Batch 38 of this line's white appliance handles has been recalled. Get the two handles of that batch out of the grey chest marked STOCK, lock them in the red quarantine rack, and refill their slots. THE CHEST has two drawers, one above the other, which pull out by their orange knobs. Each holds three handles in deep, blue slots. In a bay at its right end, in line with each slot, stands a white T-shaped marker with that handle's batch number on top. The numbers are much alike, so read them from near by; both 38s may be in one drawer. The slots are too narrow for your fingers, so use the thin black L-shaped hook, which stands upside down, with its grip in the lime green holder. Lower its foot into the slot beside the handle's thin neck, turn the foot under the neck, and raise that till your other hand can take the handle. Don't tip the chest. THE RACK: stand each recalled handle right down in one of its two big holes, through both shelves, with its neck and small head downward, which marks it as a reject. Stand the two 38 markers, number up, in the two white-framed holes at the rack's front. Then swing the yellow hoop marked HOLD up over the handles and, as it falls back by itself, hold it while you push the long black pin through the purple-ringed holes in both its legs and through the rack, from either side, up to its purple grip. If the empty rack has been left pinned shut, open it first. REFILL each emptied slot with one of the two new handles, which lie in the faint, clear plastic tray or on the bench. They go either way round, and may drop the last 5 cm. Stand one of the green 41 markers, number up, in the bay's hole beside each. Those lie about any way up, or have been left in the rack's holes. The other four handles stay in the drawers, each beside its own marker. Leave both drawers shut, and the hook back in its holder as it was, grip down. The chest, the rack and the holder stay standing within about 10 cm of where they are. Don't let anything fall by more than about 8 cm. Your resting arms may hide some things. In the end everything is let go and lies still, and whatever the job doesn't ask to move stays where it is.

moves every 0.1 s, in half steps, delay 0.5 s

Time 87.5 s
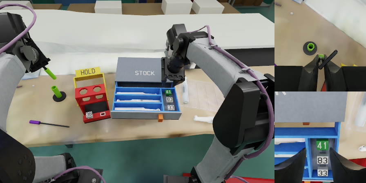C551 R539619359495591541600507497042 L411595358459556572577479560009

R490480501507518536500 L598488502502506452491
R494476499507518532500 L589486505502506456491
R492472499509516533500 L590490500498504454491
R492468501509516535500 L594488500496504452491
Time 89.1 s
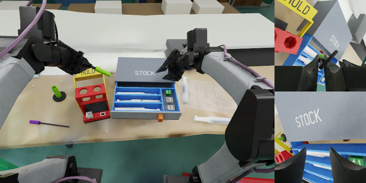C551 R532613368459569560572565475042 L460589352514565574548430552009

R500450480505502536500 L583518487480506457491
R502446474505500538500 L585518485478506456491
R501444470505498540500 L589516487480506453491
R503450470503498536500 L581520485481508459491
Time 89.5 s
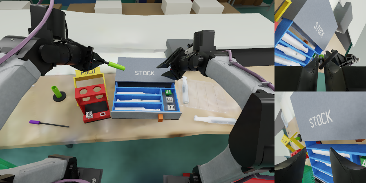C551 R531608369451558565558577475042 L472584353528559575535421550009

R503444462501494540500 L575524484477508462491
R506438455504492546500 L573520486479506464491
R509432441502488550500 L555526487480506474491
R508432427498484552500 L533534489479504484491
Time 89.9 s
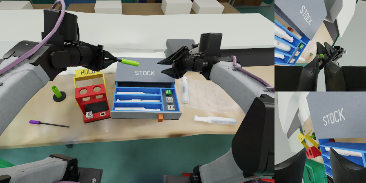C551 R531601368441544568541589478042 L487581353544551574518415549009

R503450440495484537500 L517538493481502492491
R499460438493482531500 L516536495484504495491
R497466440496482526500 L513538493484506497491
R499466440498484524500 L514536495486506497491
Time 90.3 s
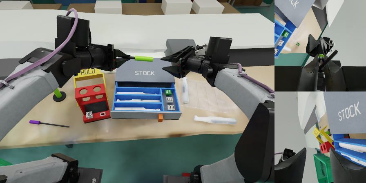C551 R532595366434530569525595482042 L496579352553545572506413549009

R499468444498486522500 L512534495488504499491
R493476458497490516500 L510526497490504499491
R488484471495494510500 L506512500
R484490479497498506500 L502504500
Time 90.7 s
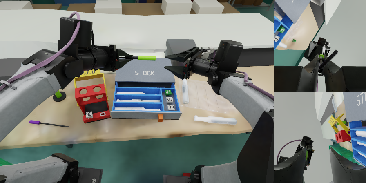C551 R533588359425517564507598482042 L498579352555544571502414552009

R485490483
R481490484
R481490486
R485492489
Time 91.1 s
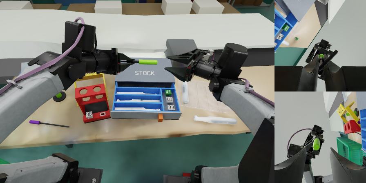C551 R532584353420509559498598482042 L499583351556547568502417556009

R491492493
R498494494
R500494494
R499494492
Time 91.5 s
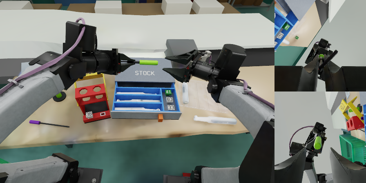C551 R529584352418508557496598480042 L500584351557547567502418557009

R499494492
R500494494
hold
hold
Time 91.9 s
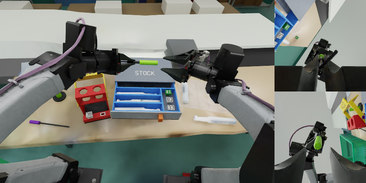C551 R528584352418508557496598479042 L500584351557547567502418557009

hold
hold
hold
hold
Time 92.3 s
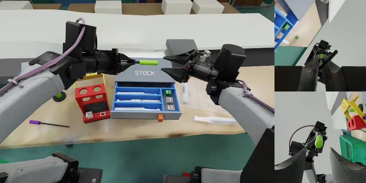C551 R528583351419508558496598481042 L500584351557547567502418557009

R489494509502496500500
R480488520504494500500
R472488520504494500500
R470488523
R469484519
R469482519
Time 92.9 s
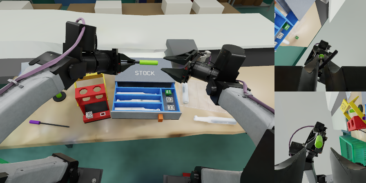C551 R528583351419508558496598482042 L500584351557547567502418557009

R482484520
R484484519
R486484519
R483484517
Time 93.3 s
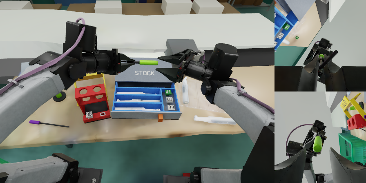C551 R522583351417508555497598482042 L500584351557548567502418557009

R489484517
R495488512
R501492508500502502500
R500498504
